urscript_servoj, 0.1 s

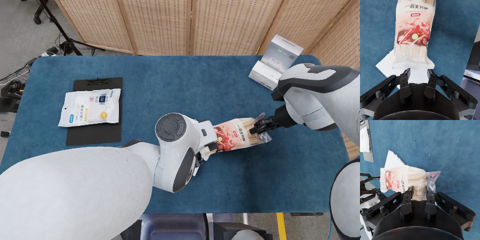R joints 9 9 -26 -141 37 126 -105, 411 -293 98, -11 48 -87, 23 -84 -49, 33. L joints -38 4 -8 -154 -32 169 9, 328 -64 93, 8 -23 -97, -94 -35 1, 50. Camera 146 -12 837, 38 1 -93, 3 -100 0
servoj([0.1617, 0.1586, -0.4519, -2.4533, 0.6501, 2.2012, -1.8401]) # right
rq_move(156) # right
servoj([-0.6692, 0.0641, -0.1386, -2.6947, -0.5536, 2.9554, 0.1558]) # left
rq_move(106) # left

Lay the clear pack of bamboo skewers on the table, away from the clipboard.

servoj([0.0873, 0.1831, -0.5113, -2.4017, 0.5646, 2.0802, -1.9305]) # right
rq_move(155) # right
servoj([-0.8050, 0.1914, -0.0944, -2.5445, -0.3350, 2.9756, -0.1691]) # left
rq_move(105) # left
